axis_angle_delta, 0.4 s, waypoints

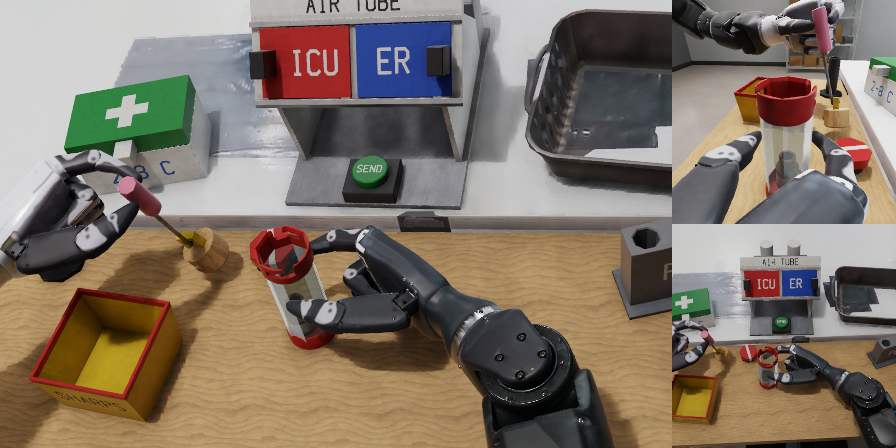R 439 69 53, -20 98 -9, 98 20 -2, 41, tips 8 88 167, 8 148 177, -5 102 119, -25 104 120, -43 106 119. L 462 189 139, 28 -95 -15, 93 23 28, 15, tips -17 91 164, -18 134 174, -2 100 118, 18 103 120, 36 106 119. Camera 18 -210 693, 58 31 -76, 22 -95 -22

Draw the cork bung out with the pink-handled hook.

right position: -0.1 0.0 0.0; rotation: 0.89 0.45 -0.13 0.1; gripper: 0.0; thumb: 0.0 0.0 0.0; index: 0.0 0.0 0.0
left position: 0.0 0.0 -1.7; rotation: 0.34 0.52 -0.78 0.6; gripper: 0.0; thumb: 0.0 0.0 0.0; index: 0.0 -0.1 0.0; middle: 0.0 0.0 0.0
